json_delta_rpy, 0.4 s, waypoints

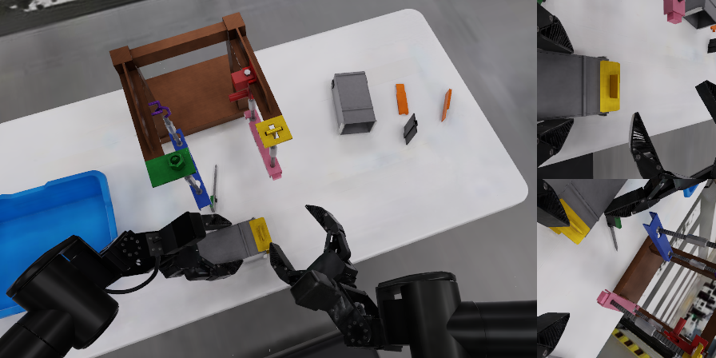R 379 -77 109, 89 18 -42, 37 -83 43, 93. L 389 38 54, 0 -70 -71, -100 0 0, 72. Camera 227 17 817, 33 -11 -94, -32 -95 0

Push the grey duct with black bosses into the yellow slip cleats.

{"right": {"position": {"x": 37.6, "y": -45.8, "z": 10.0}, "rotation": {"roll": -19.1, "pitch": 4.6, "yaw": 15.5}}, "left": {"position": {"x": 0.0, "y": 0.0, "z": 0.1}, "grip": 0.29}}
